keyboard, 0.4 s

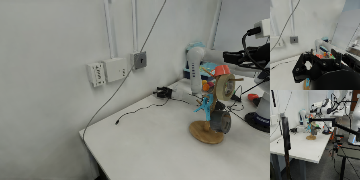R 358 114 486, -3 10 99, 99 -14 5, 81. Camera 551, -2 45 89, 100 5 0

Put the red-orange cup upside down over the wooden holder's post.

esc
